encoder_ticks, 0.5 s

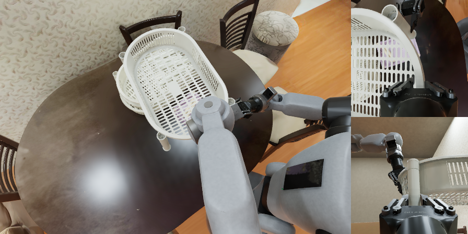R joints 72 -57 -136 115 56 27 -57, 317 -191 376, 58 69 43, 77 -64 -3, 26. L joints -70 -72 93 -104 -61 19 52, 378 -77 392, 6 -29 -95, -73 64 -24, 12. Camera 368 218 1107, 15 -40 -90, -93 -36 0
2872,1398,500,3362,2689,2358,1405,26,1254,1223,3111,867,1358,2260,2638,12

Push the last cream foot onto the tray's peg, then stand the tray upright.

2862,1397,513,3352,2702,2364,1384,43,1254,1224,3111,868,1360,2261,2638,0
